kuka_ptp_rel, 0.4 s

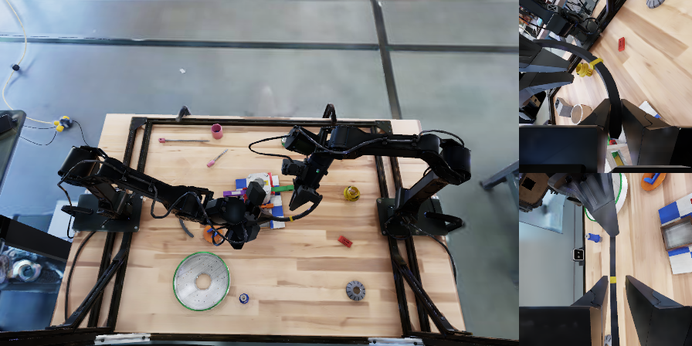R joints -14 91 72 -48 -45 8, -31 -90 206, -62 44 -65, 71 -4 -70, 15. L joints -13 97 64 -1 -19 43, -57 -20 182, 13 -83 -55, -63 36 -69, 10. Camera -314 6 1024, 42 0 -91, 1 -100 1

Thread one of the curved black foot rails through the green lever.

R: PTP_REL {A1 -0.14, A2 -0.11, A3 0.31, A4 -0.38, A5 -0.09, A6 -0.21}
R: GRIP(14.5)
L: GRIP(0.0)
